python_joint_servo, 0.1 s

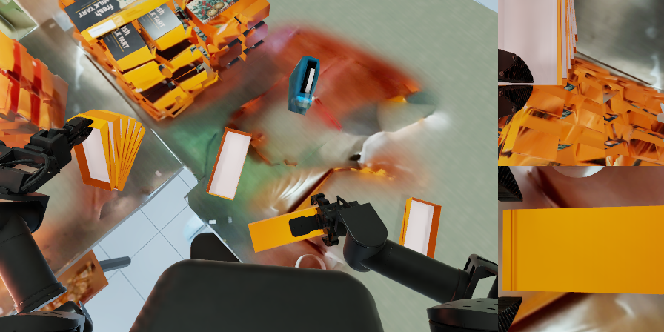R joints 0 -50 59 -114 45 43 58, 194 -232 25, 0 0 -100, 97 23 0, 105. L joints 5 22 36 -93 120 48 47, 458 437 252, 76 -21 -62, 59 -18 79, 2. Camera 150 1 973, 24 -1 -97, -2 -100 0
right.servo_j([-0.002, -0.881, 1.023, -1.993, 0.792, 0.758, 1.007])
right.gripper.move(0.105)
left.servo_j([0.091, 0.387, 0.632, -1.618, 2.102, 0.845, 0.826])
left.gripper.move(0.002)

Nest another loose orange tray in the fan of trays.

right.servo_j([-0.007, -0.865, 1.025, -1.958, 0.785, 0.742, 0.995])
left.servo_j([0.079, 0.387, 0.619, -1.595, 2.078, 0.843, 0.801])
left.gripper.move(0.000)
